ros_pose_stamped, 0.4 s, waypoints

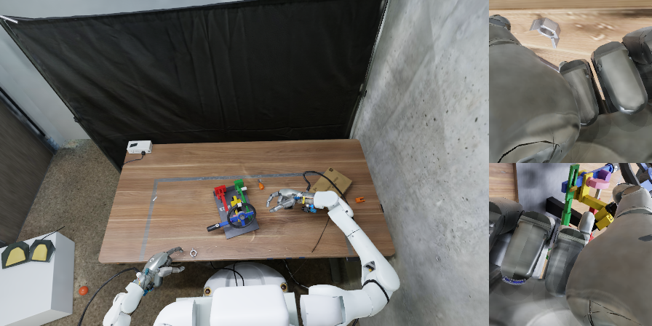R 460 -121 205, -48 77 -43, -82 -23 52, 31, tips -43 -144 232, -40 -184 233, -13 -144 130, 6 -146 130, 25 -150 123. L 283 307 50, 13 -70 -71, 98 18 0, 68, tips -44 125 237, -44 204 237, -12 143 138, 9 144 134, 28 149 125. Camera -86 2 1391, 56 -1 -83, -4 -100 -2
right_pose: {position: {x: 0.4602, y: -0.1215, z: 0.2049}, orientation: {x: -0.583, y: 0.611, z: 0.525, w: 0.107}}
right_gripper: {position: 0.0311}
right_thumb: {thumb_x: -0.0427, thumb_y: -0.1440, thumb_z: 0.2319}
right_index: {index_x: -0.0400, index_y: -0.1835, index_z: 0.2333}
right_middle: {middle_x: -0.0133, middle_y: -0.1442, middle_z: 0.1304}
right_ring: {ring_x: 0.0060, ring_y: -0.1457, ring_z: 0.1301}
right_little: {little_x: 0.0247, little_y: -0.1505, little_z: 0.1227}
left_pose: {position: {x: 0.2826, y: 0.3069, z: 0.0502}, orientation: {x: 0.592, y: 0.709, z: -0.246, w: 0.294}}
left_gripper: {position: 0.0682}
left_thumb: {thumb_x: -0.0443, thumb_y: 0.1251, thumb_z: 0.2374}
left_index: {index_x: -0.0441, index_y: 0.2039, index_z: 0.2367}
left_middle: {middle_x: -0.0121, middle_y: 0.1430, middle_z: 0.1380}
left_ring: {ring_x: 0.0086, ring_y: 0.1440, ring_z: 0.1336}
left_little: {little_x: 0.0284, little_y: 0.1493, little_z: 0.1254}

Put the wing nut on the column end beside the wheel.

right_pose: {position: {x: 0.4601, y: -0.1214, z: 0.2049}, orientation: {x: -0.582, y: 0.612, z: 0.525, w: 0.108}}
right_gripper: {position: 0.0342}
right_index: {index_x: -0.0400, index_y: -0.1833, index_z: 0.2332}
left_pose: {position: {x: 0.3217, y: 0.2752, z: 0.0280}, orientation: {x: 0.601, y: 0.704, z: -0.246, w: 0.289}}
left_gripper: {position: 0.0658}
left_index: {index_x: -0.0440, index_y: 0.2035, index_z: 0.2368}
left_ring: {ring_x: 0.0087, ring_y: 0.1438, ring_z: 0.1337}
left_little: {little_x: 0.0283, little_y: 0.1495, little_z: 0.1253}
